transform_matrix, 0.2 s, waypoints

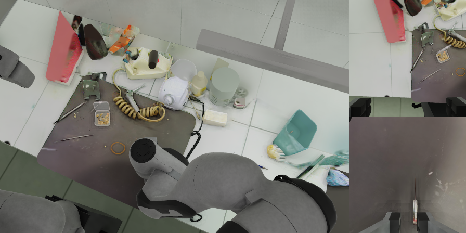R 269 119 30, -1 -2 -100, 88 48 -2, 17. L 308 553 337, 4 0 -100, 3 -100 0, 78. Camera 112 -33 1105, 33 14 -93, 39 -92 0
right matrix: -0.481 0.877 -0.013 0.269 0.877 0.481 -0.021 0.119 -0.012 -0.021 -1.000 0.030; gripper: 0.017
left matrix: 0.999 0.035 0.039 0.308 0.035 -0.999 0.002 0.553 0.039 0.000 -0.999 0.337; gripper: 0.078

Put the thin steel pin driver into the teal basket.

right matrix: -0.493 0.870 -0.012 0.273 0.870 0.493 -0.009 0.128 -0.002 -0.015 -1.000 0.017; gripper: 0.019
left matrix: 0.999 0.035 0.039 0.308 0.035 -0.999 0.002 0.553 0.039 -0.001 -0.999 0.337
